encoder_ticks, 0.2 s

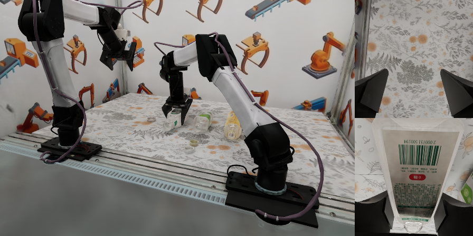R joints 49 143 128 -68 8 45, 324 60 21, 17 -1 -99, 6 -100 2, 54. L joints 5 79 74 -37 -3 0, 377 343 223, 72 10 -68, 13 -99 0, 93. Camera -505 -263 358, 88 34 -34, 36 -93 0
2601,3680,3504,1275,2136,2561,54,2100,2952,2891,1622,2012,2048,93

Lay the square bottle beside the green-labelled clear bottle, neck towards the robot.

2595,3674,3471,1339,2171,2581,51,2100,2952,2891,1622,2012,2048,94
